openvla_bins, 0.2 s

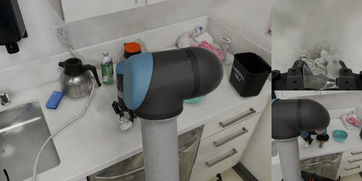R -40 128 1195, 0 75 66, 95 20 -23, 34. Camera 922, 0 -75 -66

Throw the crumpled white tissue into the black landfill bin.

128 123 124 128 128 128 0
